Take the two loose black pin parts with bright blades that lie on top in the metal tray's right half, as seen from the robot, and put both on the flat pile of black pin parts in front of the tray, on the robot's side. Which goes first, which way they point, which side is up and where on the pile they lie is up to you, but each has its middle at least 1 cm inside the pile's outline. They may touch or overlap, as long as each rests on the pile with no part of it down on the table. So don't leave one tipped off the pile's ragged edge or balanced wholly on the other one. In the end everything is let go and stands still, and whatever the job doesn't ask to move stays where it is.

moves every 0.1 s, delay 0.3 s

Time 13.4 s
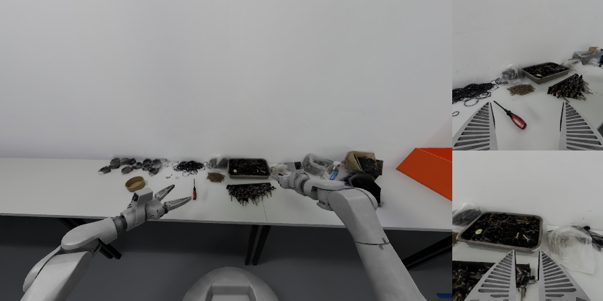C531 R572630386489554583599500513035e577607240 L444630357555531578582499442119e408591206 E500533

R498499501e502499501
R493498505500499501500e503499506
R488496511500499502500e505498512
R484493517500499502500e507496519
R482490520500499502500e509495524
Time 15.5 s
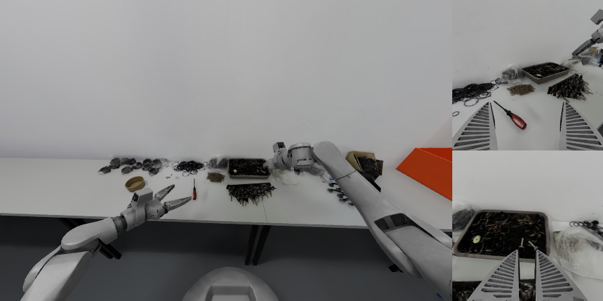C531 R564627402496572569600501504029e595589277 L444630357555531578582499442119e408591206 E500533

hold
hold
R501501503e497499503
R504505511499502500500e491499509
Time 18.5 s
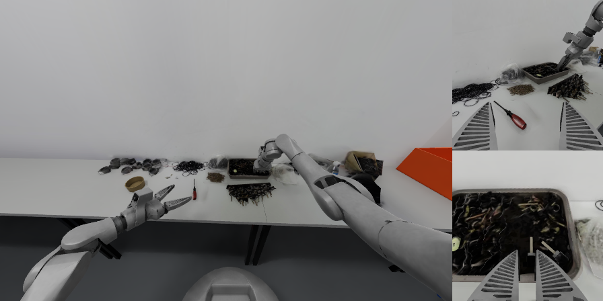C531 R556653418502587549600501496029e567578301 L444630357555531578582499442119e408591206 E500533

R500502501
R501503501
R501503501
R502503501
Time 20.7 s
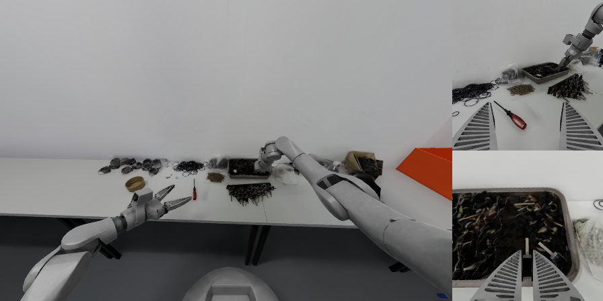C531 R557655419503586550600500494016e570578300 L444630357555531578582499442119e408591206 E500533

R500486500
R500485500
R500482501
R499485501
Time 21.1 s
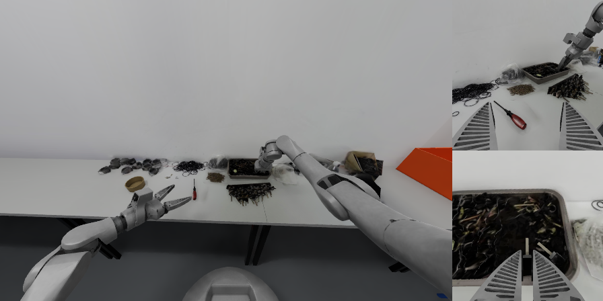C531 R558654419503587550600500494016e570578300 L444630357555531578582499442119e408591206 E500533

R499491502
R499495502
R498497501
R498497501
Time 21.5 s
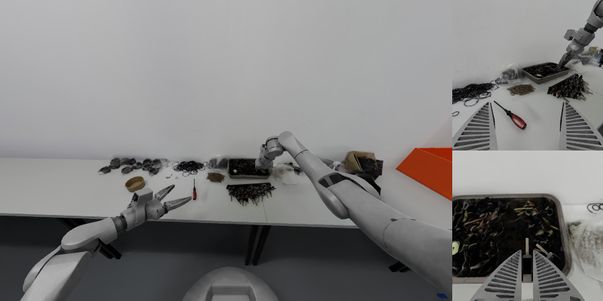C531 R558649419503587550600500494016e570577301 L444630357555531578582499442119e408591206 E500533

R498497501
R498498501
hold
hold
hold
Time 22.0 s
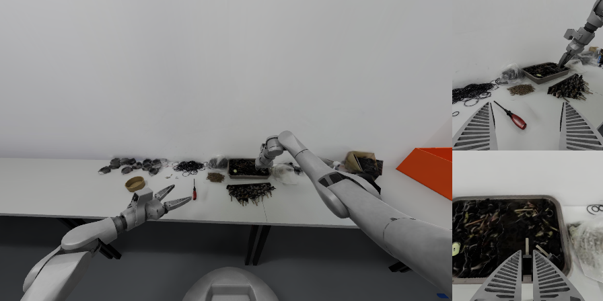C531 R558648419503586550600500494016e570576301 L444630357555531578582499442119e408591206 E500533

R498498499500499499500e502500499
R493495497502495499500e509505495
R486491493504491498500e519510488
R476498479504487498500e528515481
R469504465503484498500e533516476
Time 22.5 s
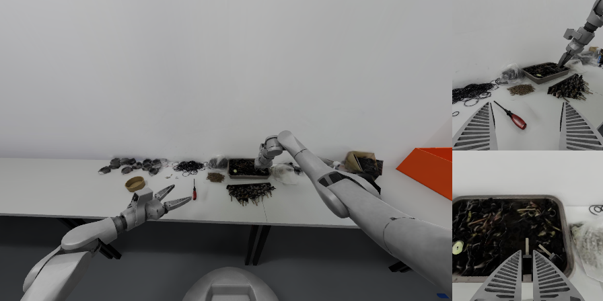C531 R555646419501586552600500498016e572578300 L444630357555531578582499442119e408591206 E500533

R462513449501482499500e536515473
R459520436498481500500e535512472
R463523430496482500500e531509474
R472521437495486500500e524505478
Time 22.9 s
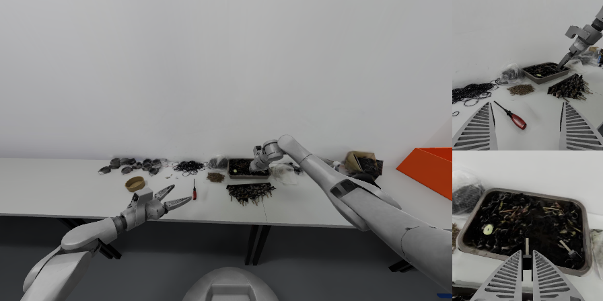C531 R542646409492584554598498518017e581582294 L444630357555531578582499442119e408591206 E500533

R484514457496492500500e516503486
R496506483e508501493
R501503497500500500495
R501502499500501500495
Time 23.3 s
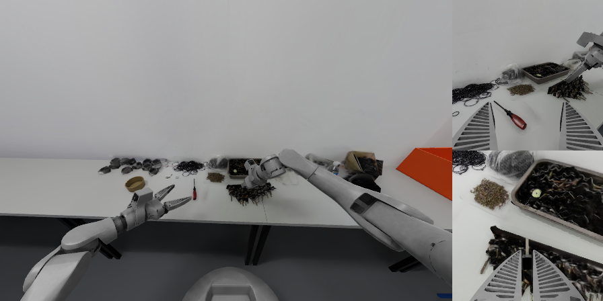C531 R527654383480586546591500541014e591585285 L444630357555531578582499442119e408591206 E500533

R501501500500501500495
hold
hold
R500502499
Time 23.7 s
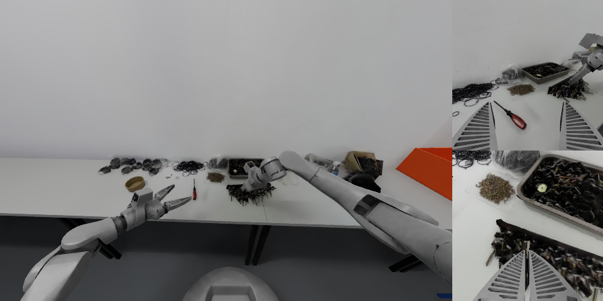C531 R526655381479587545591499542002e593585284 L444630357555531578582499442119e408591206 E500533

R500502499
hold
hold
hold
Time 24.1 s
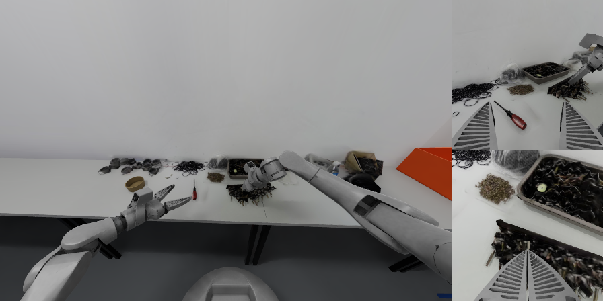C531 R526655381479587545591500542000e593585284 L444630357555531578582499442119e408591206 E500533

R500494500500500500529
R500488500500500500529
R501483502501499500517
R502482502e511486507
R503482502e513483508
R505479508
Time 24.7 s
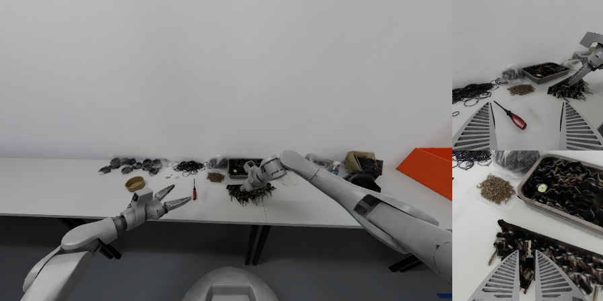C531 R526653380479587545591501542026e593584285 L444630357555531578582499442119e408591206 E500533

R503486507
R501494503
R501496502
R501496502
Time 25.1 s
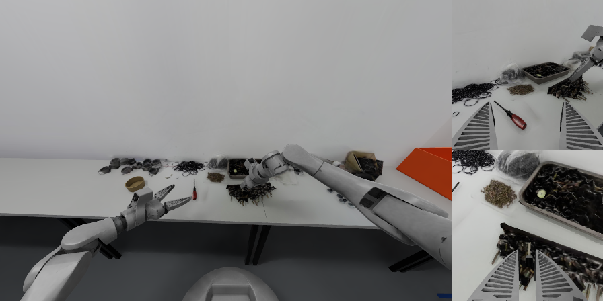C531 R526648380479587545591500542028e596580287 L444630357555531578582499442119e408591206 E500533

R501497502
R501497502
R500497502
R500498501
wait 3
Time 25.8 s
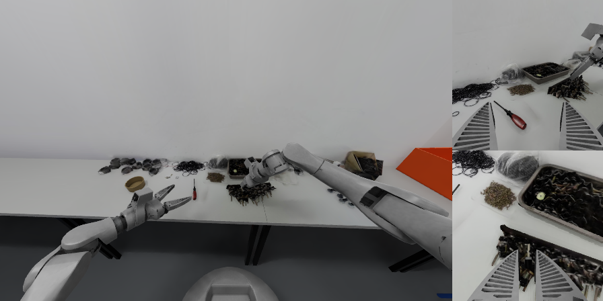C531 R526646381479587545591500542028e596580287 L444630357555531578582499442119e408591206 E500533

R500500501e500500500
R501501505500501501500e500500500
R501502512501502502500e500499501
R502502519501503504500e500498502
R503502524502504505500e500497503
R505502530503504505500e499496504
R508502534503503505500e499495505
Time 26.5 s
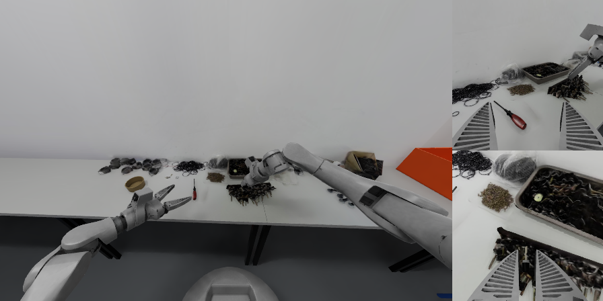C531 R527647384478586546591501541028e596579287 L444630357555531578582499442119e408591206 E500533

R511500538504503505500e499495506
R511498541505503506500e499495506
R513497542506501506500e499494506
R517495543507500505500e499493506
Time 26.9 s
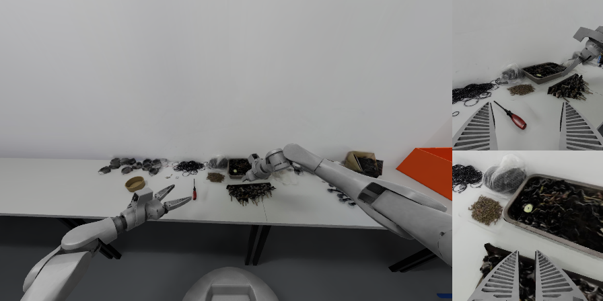C531 R530648396474583550593506537028e596578289 L444630357555531578582499442119e408591206 E500533

R520493541507499504500e499493507
R523492539507498503500e499493507
R524492535507496502500e498492507
R524492529506494500500e498492507
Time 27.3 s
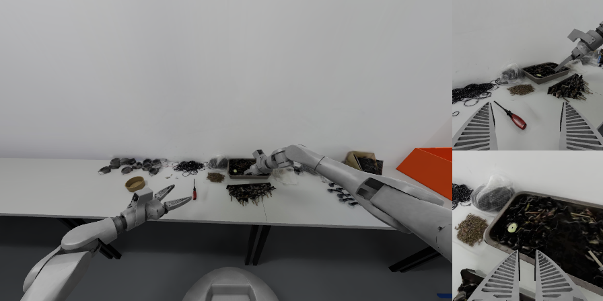C531 R536648412469576557592510537028e596576291 L444630357555531578582499442119e408591206 E500533

R524492523506493499500e499492507
R523493517505492499500e499493506
R525496511503491498500e499493506
R525499505502491497500e499493506
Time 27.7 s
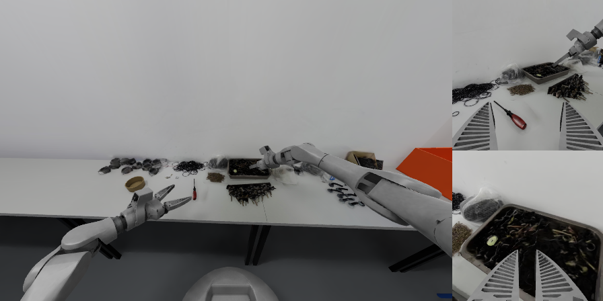C531 R547646424464571560589508545028e596573294 L444630357555531578582499442119e408591206 E500533

R523500499501490497500e500493505
R522502494500490496500e500494504
R522502492499491496500e500494504
R519503489498492496500e500495503
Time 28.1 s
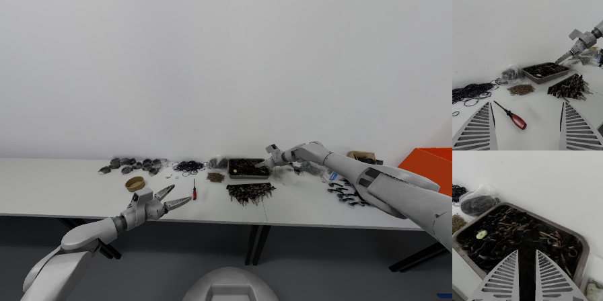C531 R557646426458571557583503556028e596570296 L444630357555531578582499442119e408591206 E500533

R517502490498493497500e500496503
R512502490499494498500e500497502
R509502493499496498500e500498501
R506502495499497499500e500499501
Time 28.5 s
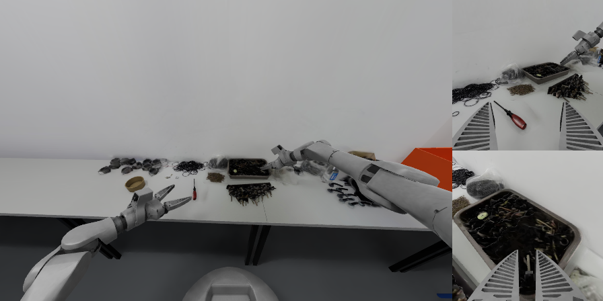C531 R566648422456575550575501566028e596568297 L444630357555531578582499442119e408591206 E500533

R502500498e500499500
R498498501
hold
hold
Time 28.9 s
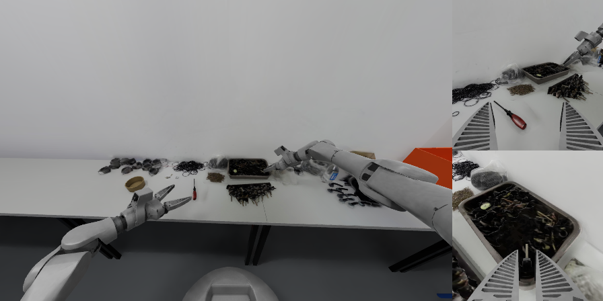C531 R570649419455577546572501569028e596567298 L444630357555531578582499442119e408591206 E500533

hold
hold
hold
hold
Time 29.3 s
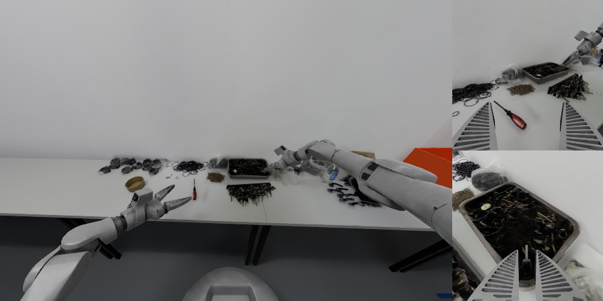C531 R570648419455576546572501570028e595567298 L444630357555531578582499442119e408591206 E500533

R500503499
R500505499
R500507499
R500509498
R499508497
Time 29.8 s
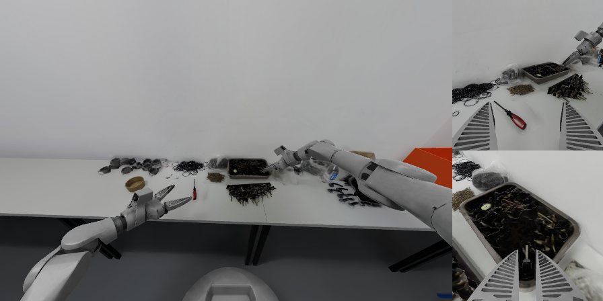C531 R569648419455576546571500570028e595567298 L444630357555531578582499442119e408591206 E500533

R499507497
R500507498
R500507498
R499506498
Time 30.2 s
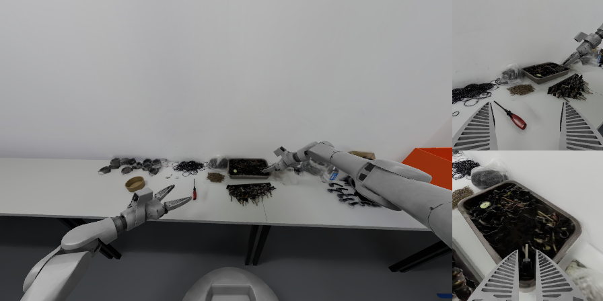C531 R569650419455576546571500570028e594568299 L444630357555531578582499442119e408591206 E500533

R500506498
R500505498
R499505498
R499506498
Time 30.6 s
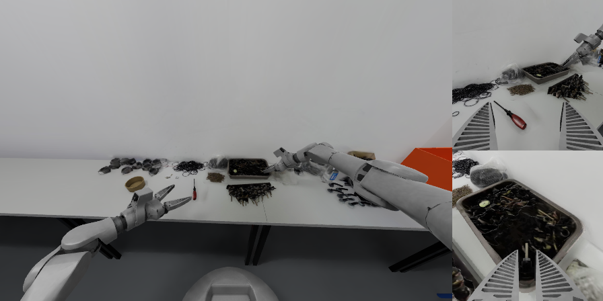C531 R569652419455576546571500570028e593568299 L444630357555531578582499442119e408591206 E500533

R500506498
R500506498
R500505498
R499505498
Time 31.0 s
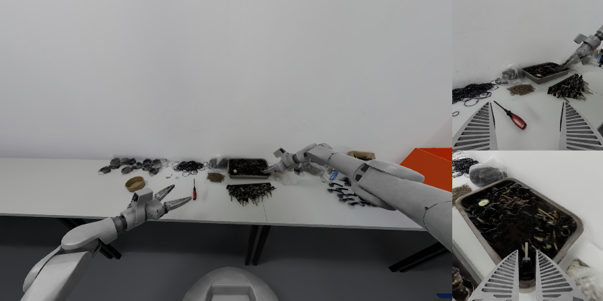C531 R569653419455576546571500570028e592568299 L444630357555531578582499442119e408591206 E500533

R500505497
R500506497
R500505498
R500504498
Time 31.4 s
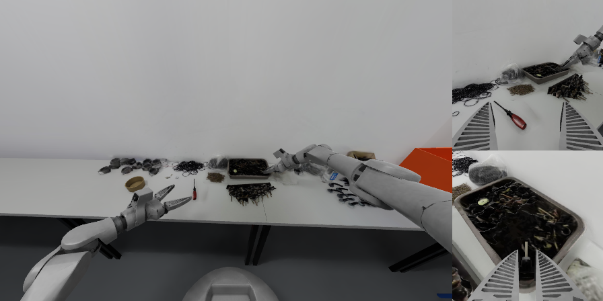C531 R569654419455576546571500570028e591569300 L444630357555531578582499442119e408591206 E500533

R500503498
R500502498
R499502498
R500502498
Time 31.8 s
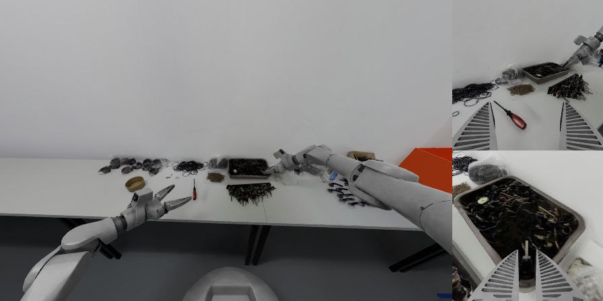C531 R569655419455576546571500570028e590569300 L444630357555531578582499442119e408591206 E500533

R503502499
R502501499
hold
hold
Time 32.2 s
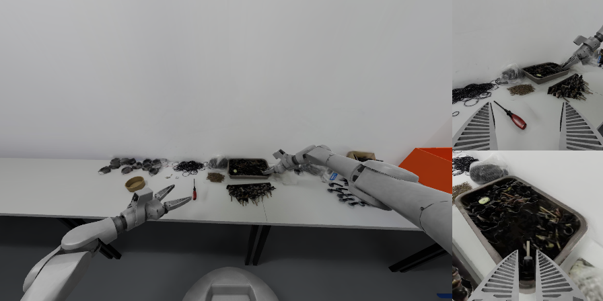C531 R569655419454576546571500570028e590569300 L444630357555531578582499442119e408591206 E500533

hold
hold
hold
hold
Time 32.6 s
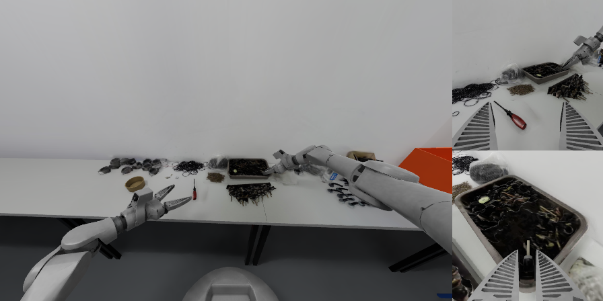C531 R569655419455576546571500570028e591569299 L444630357555531578582499442119e408591206 E500533

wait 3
R500500500500500500495
R500500500500500500495
R499499500500500500492
R499499500500500500492
R500500500500500500492
R500500500500500500492
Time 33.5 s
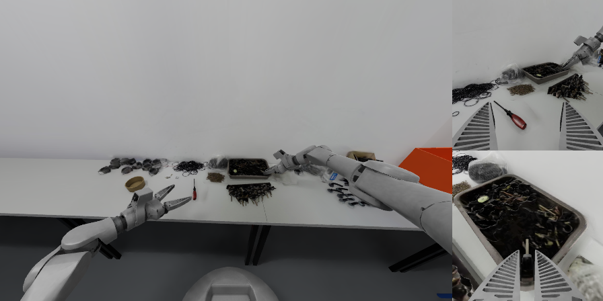C531 R569655419455577546571500570022e591569299 L444630357555531578582499442119e408591206 E500533

R500500500500500499495
R500500500500500499495
R501495500500500500506
R501491500
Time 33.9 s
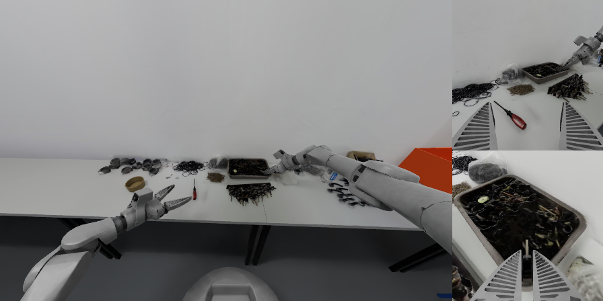C531 R569655419455576546571500570017e591569299 L444630357555531578582499442119e408591206 E500533

R500486500
R500482502
R501480503
R501484503
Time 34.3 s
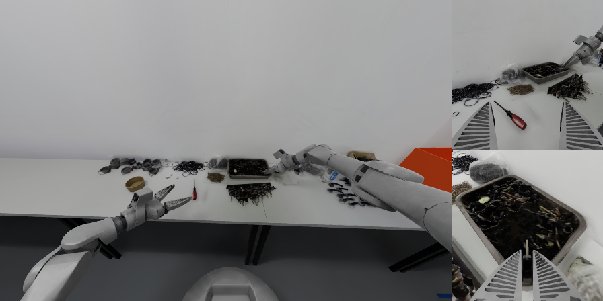C531 R569654418455577545571500570017e592569299 L444630357555531578582499442119e408591206 E500533

R501491502
R500495502
R499496502
R499496502
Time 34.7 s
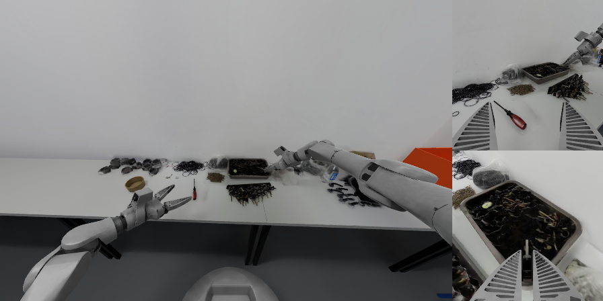C531 R569649418455577545571500570017e596567298 L444630357555531578582499442119e408591206 E500533

R499496502
R500497502
R500498501
hold
hold
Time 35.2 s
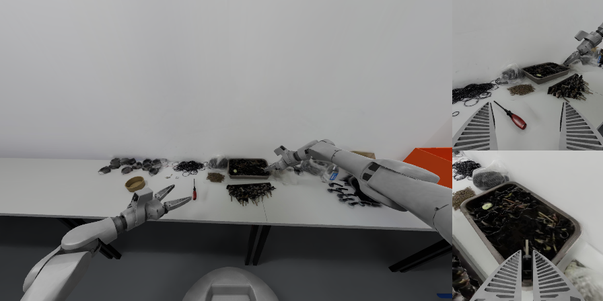C531 R569648419455577546571500570017e596567298 L444630357555531578582499442119e408591206 E500533

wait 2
R499500500e502501498
R496499500501500500500e505502495
R491500498502500500500e510503491
R487502494502501501500e514505486
R484504488502501501500e517506483
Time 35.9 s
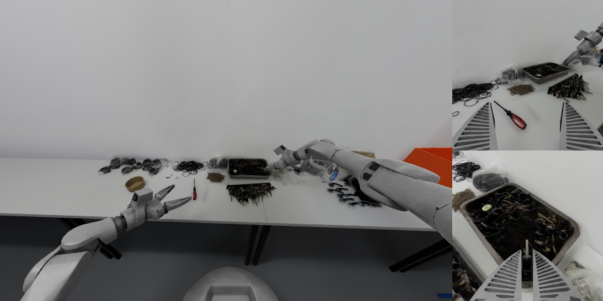C531 R569647419455576546571500570017e597567297 L444630357555531578582499442119e408591206 E500533

R481505483501501501500e519506480
R479506476500501500500e520505478
R476506470e521504476
R475509463e522502475
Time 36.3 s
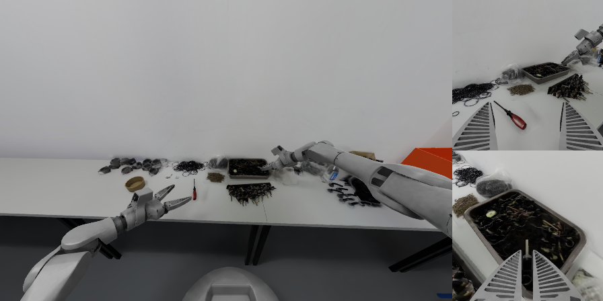C531 R562646418454574550573498569017e602568292 L444630357555531578582499442119e408591206 E500533

R476510458e521501475
R478511453498500499500e519500475
R480511451497499499500e517499477
R482510453496498499500e514498480
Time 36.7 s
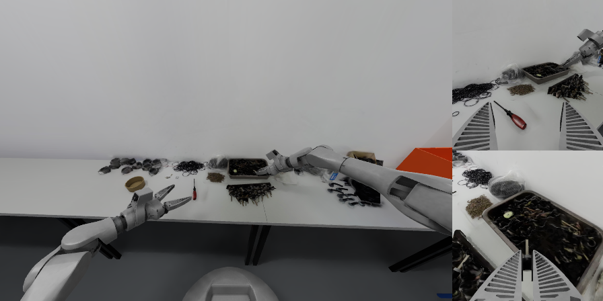C531 R551647407455573551573498568017e609569284 L444630357555531578582499442119e408591206 E500533

R486509459497499499500e511498484
R490507468498499499500e508498487
R494506479e505499493
R498503490e501500497
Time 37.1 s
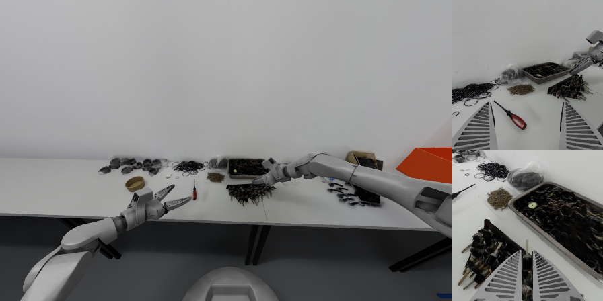C531 R543649389455575548573499569017e616568276 L444630357555531578582499442119e408591206 E500533

R500503495
R500503497
R500503497
R500502498
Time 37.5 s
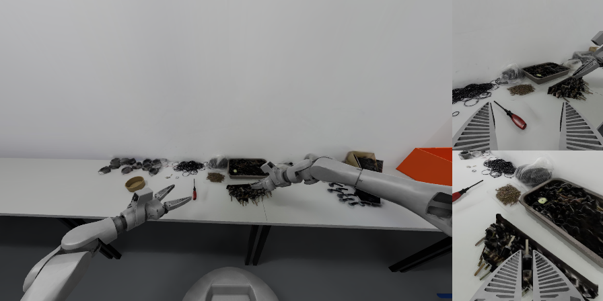C531 R541650383455576547572500569017e618568273 L444630357555531578582499442119e408591206 E500533

R499502498
R499501498
hold
hold
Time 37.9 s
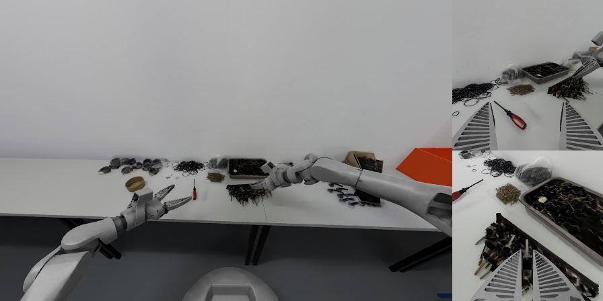C531 R541651383455576547572500569017e618568272 L444630357555531578582499442119e408591206 E500533

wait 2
R500509501e497503501
R500524501e494510501
R498528499e493512500
R496516498e495507500
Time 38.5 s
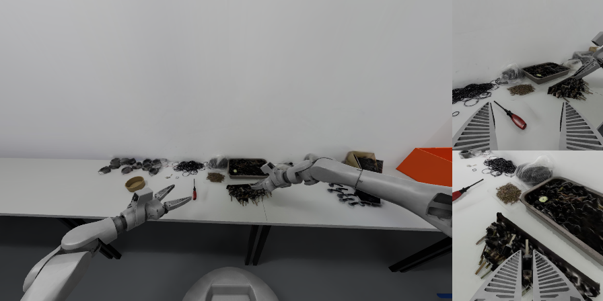C531 R541651382455576547572500569017e618568272 L444630357555531578582499442119e408591206 E500533

R496504499
R496500500
R497500500
R497499500
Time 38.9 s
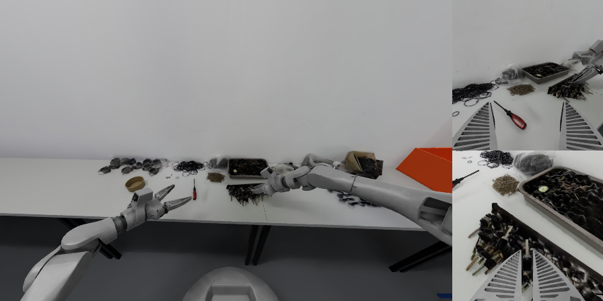C531 R542659382456577547572500569017e616571272 L444630357555531578582499442119e408591206 E500533

R497499500
R498500500
R498500500
hold
R500500500500500499522
R500500500500500499522
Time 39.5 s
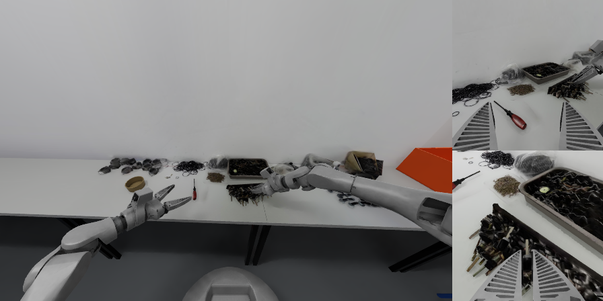C531 R541659382455576547572500569017e616571272 L444630357555531578582499442119e408591206 E500533

R501500500500500500512
hold
hold
hold
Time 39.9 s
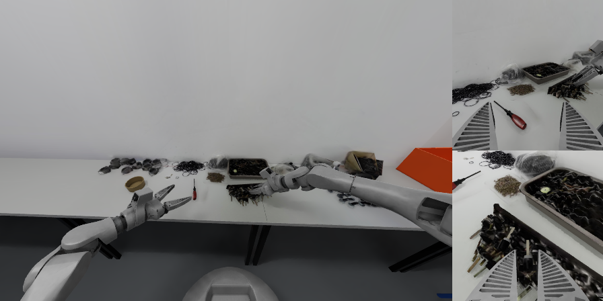C531 R540659382455576547572500570036e616571272 L444630357555531578582499442119e408591206 E500533

R501493500
R500487500
R500487501
R502487502
R502485501
R501483501
